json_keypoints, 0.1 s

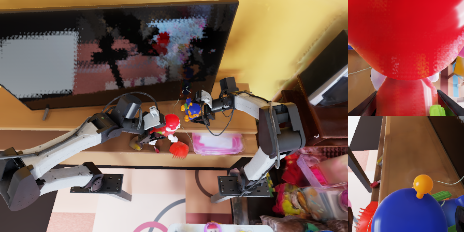R 306 -100 253, 2 86 -51, 100 -4 -2, 97. L 180 40 315, 13 -76 -63, -98 -18 1, 54. Camera -128 -8 1015, 47 0 -88, 2 -100 1
{"right": {"points": [303.5, -202.9, 314.4, 247.5, -97.4, 254.5, 364.9, -101.9, 252.1]}, "left": {"points": [164.3, 131.6, 391.1, 143.6, 33.4, 315.7, 216.3, 46.6, 314.7]}}

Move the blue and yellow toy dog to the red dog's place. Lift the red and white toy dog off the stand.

{"right": {"points": [304.4, -204.5, 317.5, 248.9, -98.8, 257.4, 366.6, -103.7, 255.5]}, "left": {"points": [164.2, 131.5, 391.0, 146.5, 33.8, 315.5, 212.9, 45.9, 314.6]}}
